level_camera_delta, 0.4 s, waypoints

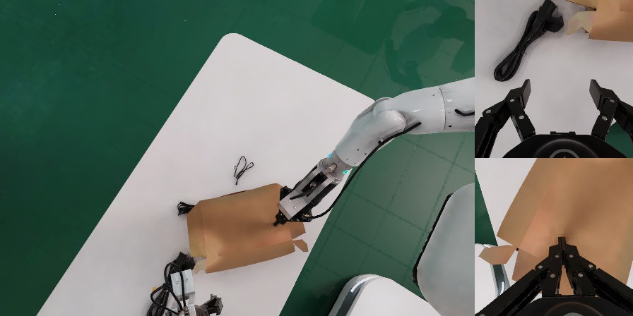R 111 1085 147, -46 79 -40, -64 2 77, 0. L -107 1059 -60, -6 98 21, 97 1 25, 83. Camera 1191, 0 96 29, 100 0 0

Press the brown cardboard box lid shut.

R496508492501499500500 L502500500500499499501
